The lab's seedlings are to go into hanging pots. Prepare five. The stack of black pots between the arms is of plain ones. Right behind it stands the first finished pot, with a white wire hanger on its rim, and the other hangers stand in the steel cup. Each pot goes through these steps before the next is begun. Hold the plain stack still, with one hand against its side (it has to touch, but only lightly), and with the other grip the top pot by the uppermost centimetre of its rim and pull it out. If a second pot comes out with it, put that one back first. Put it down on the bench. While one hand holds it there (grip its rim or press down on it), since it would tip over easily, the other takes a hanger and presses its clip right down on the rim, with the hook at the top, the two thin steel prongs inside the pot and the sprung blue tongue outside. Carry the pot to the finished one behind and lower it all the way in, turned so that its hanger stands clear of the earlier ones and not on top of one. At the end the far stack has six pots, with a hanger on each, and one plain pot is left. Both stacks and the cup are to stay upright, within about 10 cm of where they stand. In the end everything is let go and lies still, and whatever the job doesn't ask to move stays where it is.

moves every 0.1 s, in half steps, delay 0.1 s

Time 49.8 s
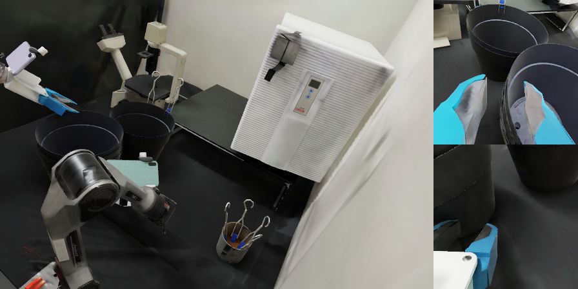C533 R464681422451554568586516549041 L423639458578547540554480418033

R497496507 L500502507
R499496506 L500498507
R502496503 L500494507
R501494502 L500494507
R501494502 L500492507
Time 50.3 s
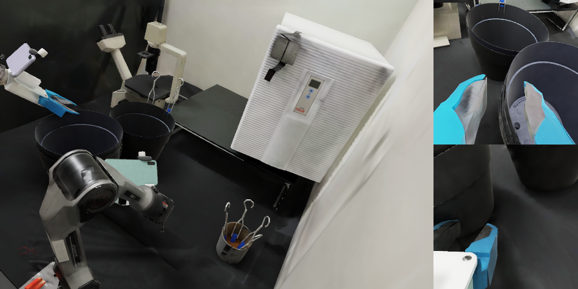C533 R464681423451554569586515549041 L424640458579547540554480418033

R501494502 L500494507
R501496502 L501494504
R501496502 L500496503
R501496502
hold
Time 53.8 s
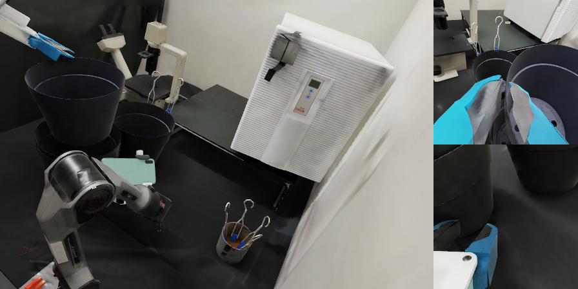C533 R463681424452554569586514549041 L421595458580541543554482418002

L505498504
L505502504
L506504505
L506504505
L506504505
L505502504
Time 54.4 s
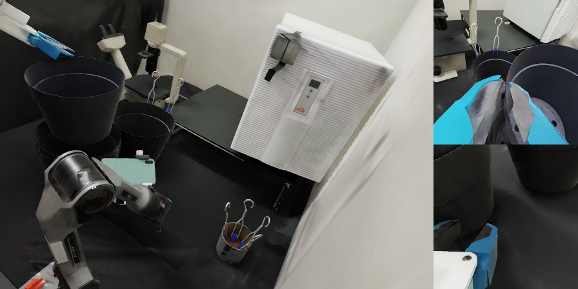C533 R463681424452554569586514549041 L421595458580542543554481418002

hold
hold
hold
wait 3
R516498491497506500500 L516494506498500497499
R529496482495510496500 L535488512495502493499
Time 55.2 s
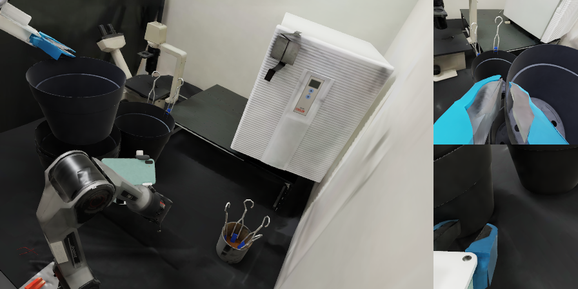C533 R463681423452553570586514549041 L422595458580542543554481418002

R555492473493520493500 L559484514494504492499
R573492468492526489500 L575480515494504492499
R584492467492530486500 L584478511493506490499
R588494464491532484500 L584478511493504490499
R589494466491532484500 L586482510490504490499
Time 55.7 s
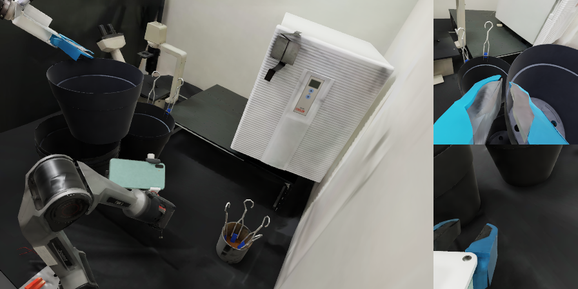C533 R474678419465557574593513534041 L435593460583541538550475417002

R592494466491532484500 L585482508489504488499
R596492466493534483500 L585484508488502487499
R602488467493534480500 L586486507490502485499
R604486467492536479500 L585488505488502484499
R607486468492536479500 L585490508487502485499
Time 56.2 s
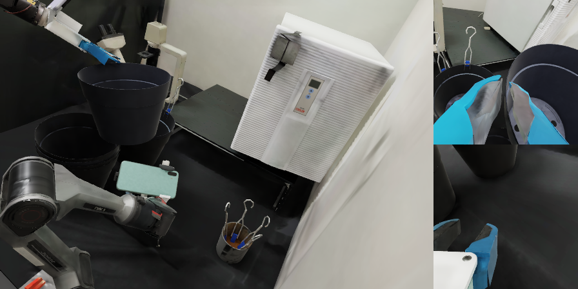C533 R489675413484561577599508513041 L454592462587538532546465418002

R610484465492538479500 L581498511488504487499
R612484464492538479500 L581506506491506487499
R611480462491538477500 L577518501493506490499
R611480460493536476500 L574526501495508493499
R611478460494536477500 L566536499499508498499
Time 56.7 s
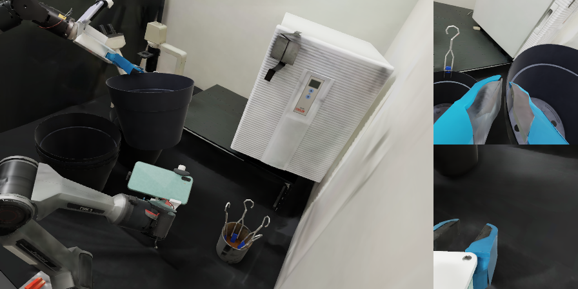C533 R505673407506565576600501491041 L471597464589536527542457420002

R613476458494536477500 L562544500501510502499
R613472458494536477500 L555548498504510502499
R612470457493536476500 L552550497506512501499
R612468457493536476500 L550552494507512503499
R613466458493534476500 L550558494508510504499
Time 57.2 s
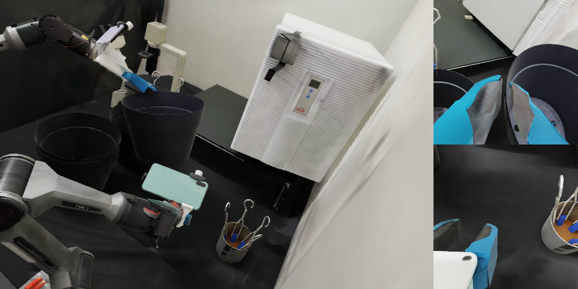C533 R521670402526566570596493472041 L483609465590539522538458417002

R617462461494534475500 L547562491512510506499
R616462463495532476500 L546564489514512510499
R616462469496530478500 L547562483523514511499
R613462476495526479500 L547560476528514512499
R598464489495520479500 L544554466531516512499
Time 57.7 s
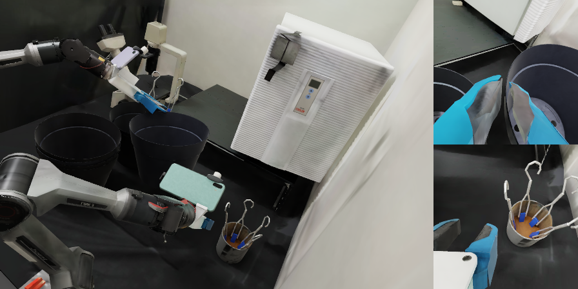C533 R539665397544564563588483455041 L493624462588544518533469411002

R583466499496514481500 L543552457528518512499
R562472500497508485500 L530538466521514509499
R546478496498506487500 L531536468516516506499
R534480493496506488500 L537536466513520505499
R530482491496506488500 L542538463507524500499
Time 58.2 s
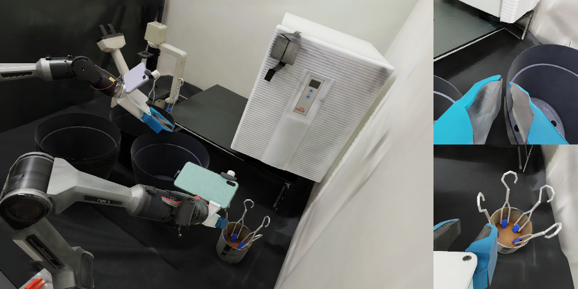C533 R548663398550563560585479451041 L501636454586548514524485404002

R529482492497506490500 L545536456499524496499
R530482491498506487500 L530518466497518495499
R530482491498506487500 L519516479497510495499
R525484490497504490500 L512518489499506496499
R514488495498502494500 L508520494
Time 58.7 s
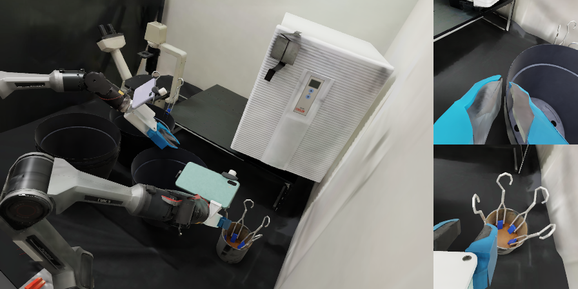C533 R550662397553562559583477450041 L508645447587549502511485402002

R506492498 L505518497
R503498498 L502516499499500498499
L499512498
L496510498497500500499
L494510499
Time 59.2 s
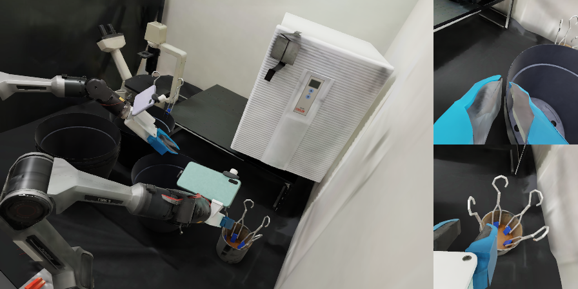C533 R551661397554561558583474450041 L509650447587549501510484402002

L494508499
L494508502500500500499
L491510501
L491508501
L492506499
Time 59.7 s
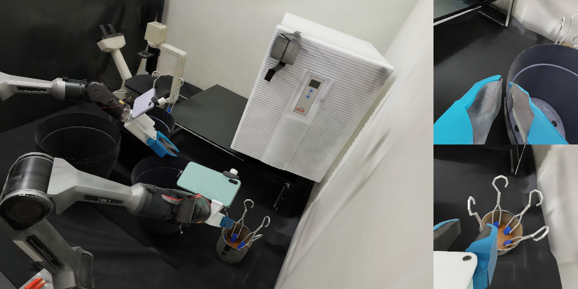C533 R551661397554561558583474450041 L509652447588548501511483402002

L492504499
L492504499
L492504499
L492504499
L492504499
L493504497
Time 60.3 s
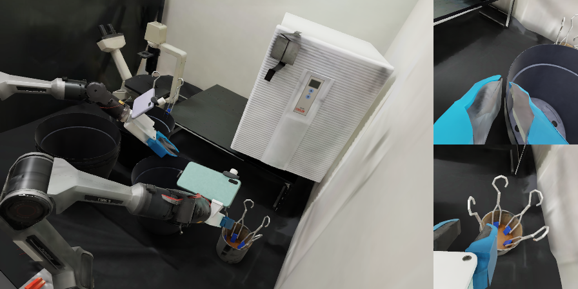C533 R551661397554561558583474450041 L509652447588548501511482402002

L494504499
L496504498
L496504498
L497504500
L497504500
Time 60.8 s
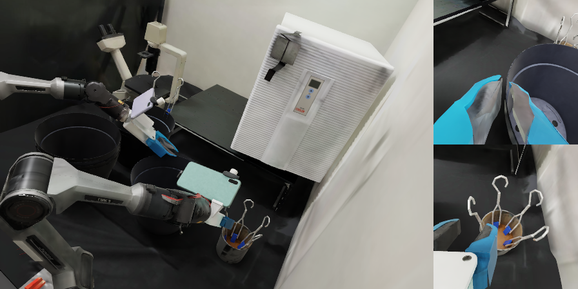C533 R551661397554561558583474450041 L508652447588548501511483402002

hold
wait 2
R508508511
R517516520
R518516519
R522516516
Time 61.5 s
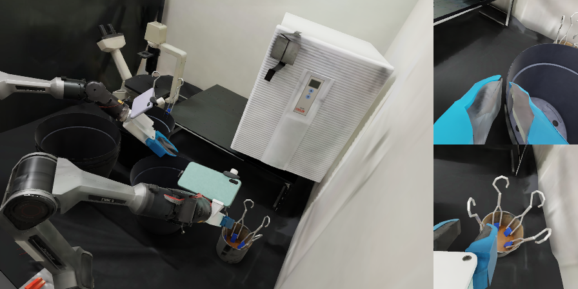C533 R552662398554561558583475450041 L508652447588548501510484402002

R522514516
R519512516
R518510514
R517506513
R517506513
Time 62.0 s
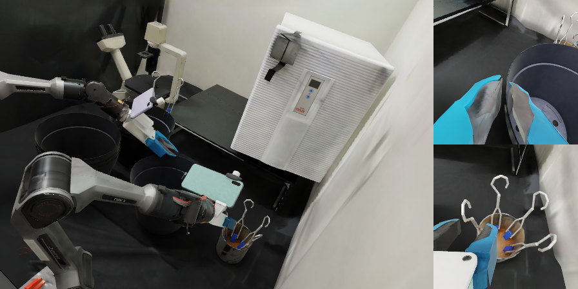C533 R555666401554561558583475450041 L508652447588548501510484402002

R517508513
R515508511
R511504509
R508500504
R507498503
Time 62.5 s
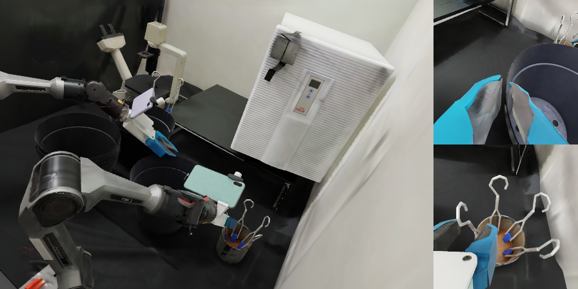C533 R557667403554561558583474450041 L508652447588548501510484402002

R507498503
R507498503
R506498501
hold
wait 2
R500500500502500499460
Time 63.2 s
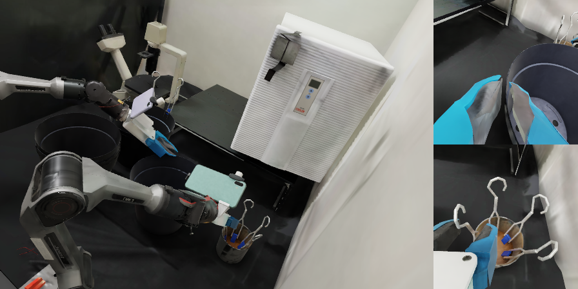C533 R557667403554561558583474450041 L508652447588548501510484402002

R500500500502500499460
R500502500500500500475
R496506498498500501495
R496506498
R498506497
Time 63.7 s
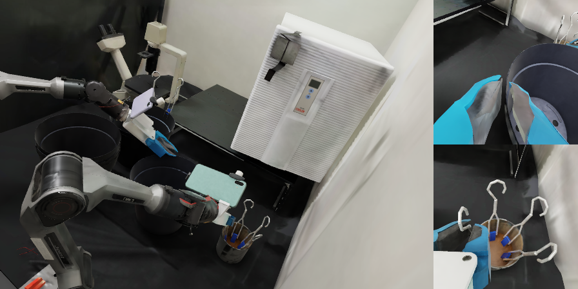C533 R558666404555560558582474449005 L508652447588548501510484402002

R498506497
R495492496
R491478494497498502496
R492456496
R492436499
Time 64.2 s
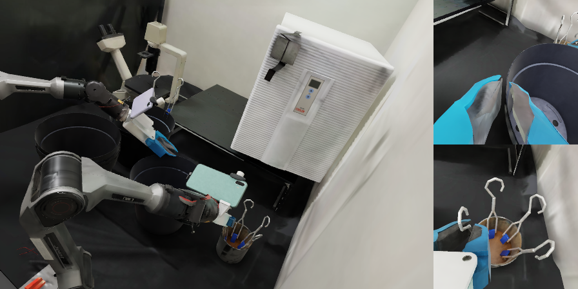C533 R558666403555561557582474449005 L508652447588548501510484402002

R494420502
R497416500505500497496
R495416496507502495496
R495418496505502494496
R491410494505504494496
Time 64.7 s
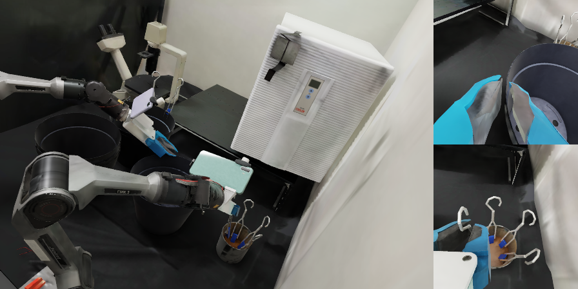C533 R557653403554561558583474450005 L508652447588548501510484402002

R487404492507504493496
R471402494512506499496
R457404494515508504496
R443412492517510510496
R437420491519510513496
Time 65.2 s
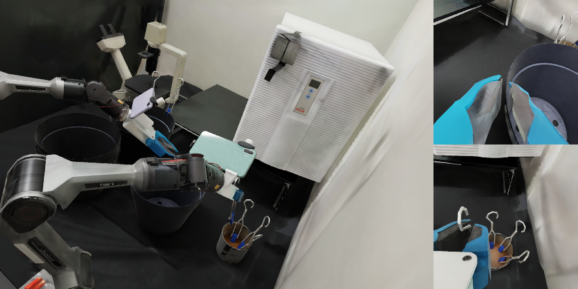C533 R554637401557558558580477444005 L508652447588548501510484402002

R431430490522510516496
R428436492521510519496
R427442491521512519496
R430448491521512519496
R447460491515510514496
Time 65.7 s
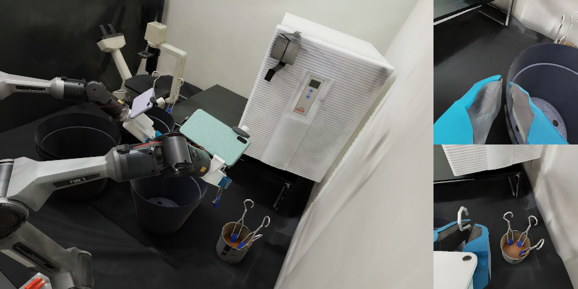C533 R541625400555557561577495436005 L508652447588548501510484402002

R453470492512508513496
R455476493512508513496
R457480494511506512496
R462480495510506510496
R470482497507504507496
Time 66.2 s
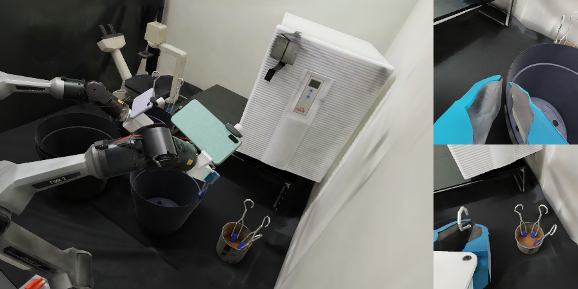C533 R532622399552558563572508432005 L508652447588548501510484402002

R475482496508504504496
R476484497507502503496
R475486496508504504496
R473492497507504507496
R472494498507504507496
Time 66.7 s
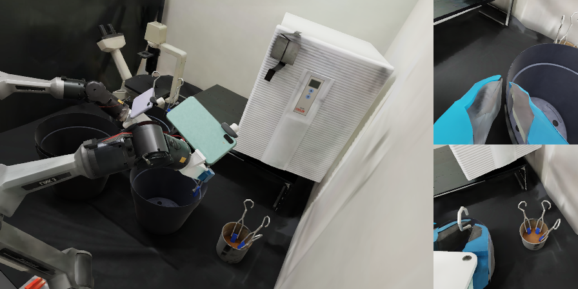C533 R529620398552557563570513430005 L508652447588548501510484402002

R477496499506502505496
R483496500
R488496501
R488494501
R490494503
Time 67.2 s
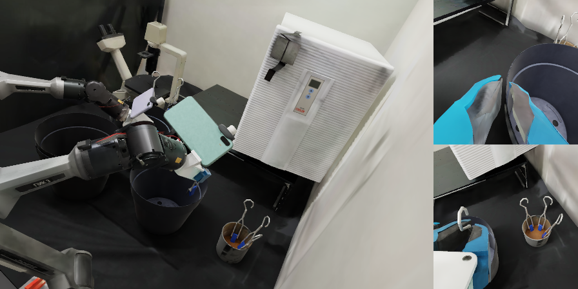C533 R527620398552557563569516429005 L508652447588548501510484402002

R491494501
R494496502
R497498502
hold
hold
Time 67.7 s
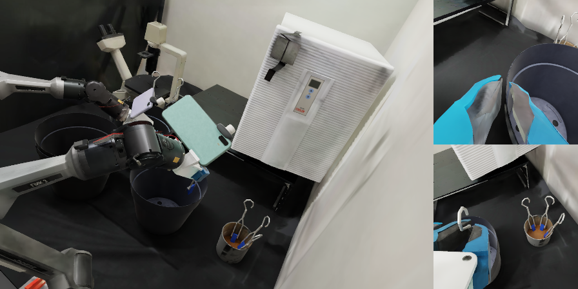C533 R526620398552557564569517429005 L508652447588548501510484402002

hold
R511504495498504501496
R521508488498506504496
R527516486496508505496
R528522485495508506496
R520518490496504505496
R522522489495506506496
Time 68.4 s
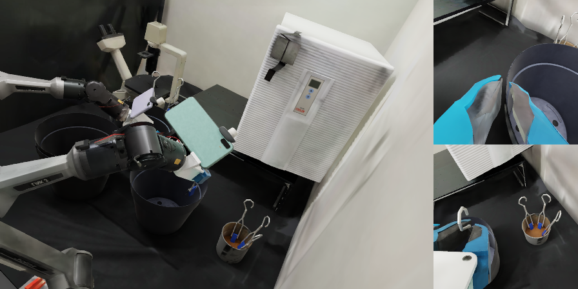C533 R527620396553557563566518427005 L508652447588548501510484402002

R520524490495504506496
R519524492496504508496
R517522493496502505496
R516522491496504505496
R516522491496504505496
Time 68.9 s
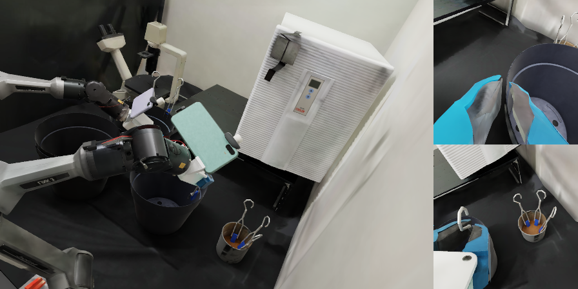C533 R530623395553560560563520425005 L508652447588548501510484402002

R517520493496504505496
R517516493495502503496
R514514492
R513512493
R511510495
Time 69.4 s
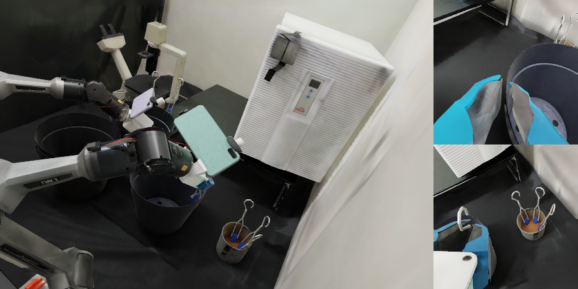C533 R531624395552561560562520425005 L508652447588548501510484402002

R511510495
R511510495
R508508494
R505504497
R503502498
hold
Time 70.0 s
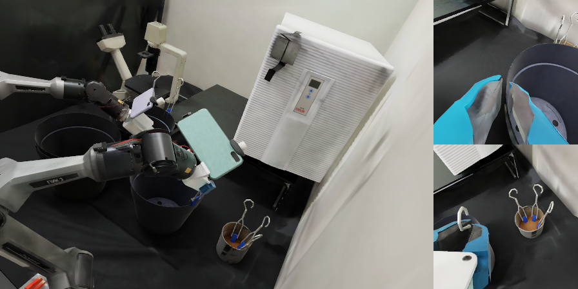C533 R532626394551563558562520424005 L508652447588548501510484402002

hold
R503504500501500502496
R504510502501500504496
R501520504499498508496
R496530508498498511496
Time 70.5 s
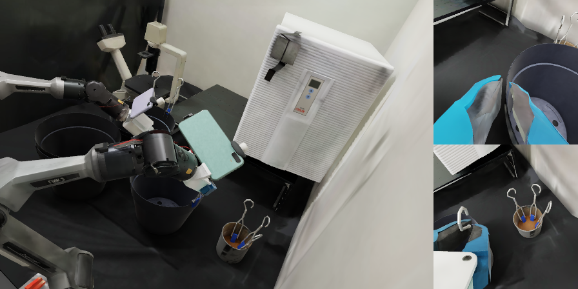C533 R533627394551563558561520424005 L508652447588548501510484402002

R486540505495498511496
R478546501495498511496
R479548498494498509496
R475550496493496510496
R472554495492496513496
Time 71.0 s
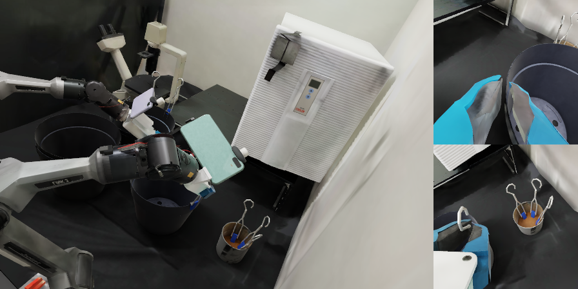C533 R533631394550565557560522423005 L508652447588548501510484402002

R471552494490496514496
R470554492490494514496
R467558492489494515496
R464560491487494517496
R463564490487494517496
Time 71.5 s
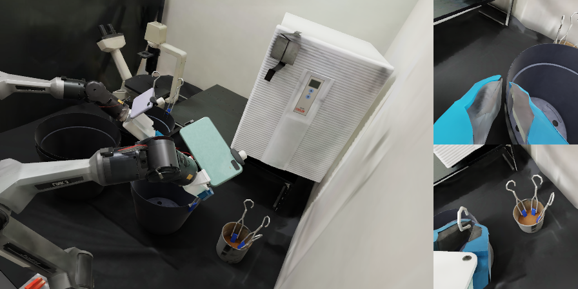C533 R532632394549566557560522423005 L508652447588548501510484402002

R463562490488494518496
R463562490488494518496
R463560490488494518496
R466558490488494518496
R466560490488494518496
R466558490488494518496
R466556490490494517496
R463554490490494517496
R464556491489494515496
R464556491487492517496
R466558490488494518496
R477530495496496508496
R489502498502500499496
R493498500503500498538
R497492502505500497538
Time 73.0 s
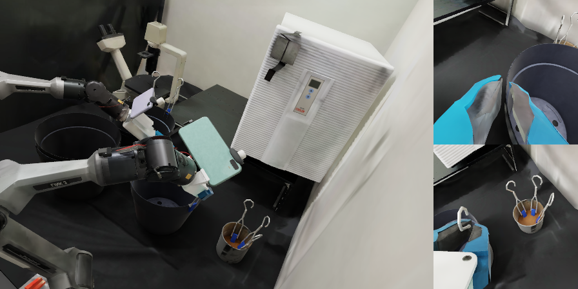C533 R532632394550565557560521423005 L508652447588548501510484402002

R488482494501500494526
R478470486500500493506
R468468476497502490500
R464472467495502489500
R468484459493504487500
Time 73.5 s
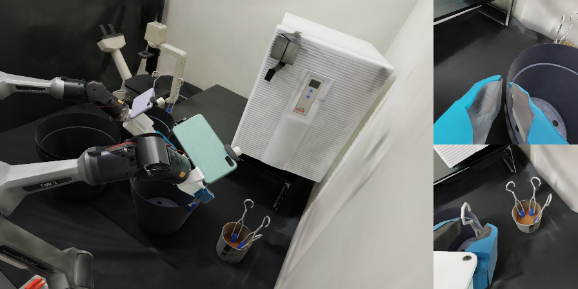C533 R530630392552565556561518423041 L508652447588548501510484402002

R473492455492506489500
R489502451490510490500
R502514447488512494500
R517526441488516497500
R526534440487518499500
